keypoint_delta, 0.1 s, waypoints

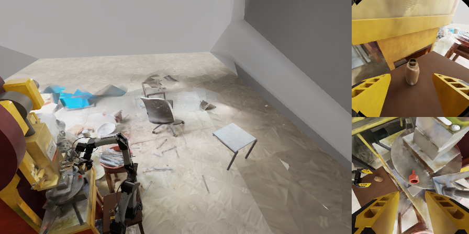R -761 1167 900, -28 75 -60, -94 -9 32, 48. L -508 1479 707, -93 26 26, 27 1 96, 81. Camera 2108, 0 58 82, 100 0 0

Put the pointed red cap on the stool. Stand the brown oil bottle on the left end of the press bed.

R492513488494500503503500500 L489517505498503494501500503
